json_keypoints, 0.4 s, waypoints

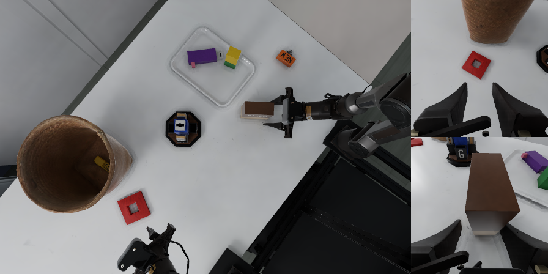R 260 -204 36, 62 47 -63, 59 -81 -2, 65. L 323 324 173, 57 3 -82, 4 -100 -1, 42. Camera 335 44 938, 5 -6 -100, -77 -64 0
{"right": {"points": [185.5, -260.7, 110.9, 234.8, -169.8, 36.6, 285.4, -238.7, 35.0]}, "left": {"points": [254.2, 319.4, 271.1, 324.3, 292.4, 172.4, 321.5, 354.6, 173.1]}}

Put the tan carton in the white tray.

{"right": {"points": [197.2, -256.6, 108.7, 249.0, -165.5, 36.4, 299.3, -234.7, 35.8]}, "left": {"points": [254.2, 319.5, 271.1, 324.3, 292.6, 172.4, 321.5, 354.9, 173.1]}}
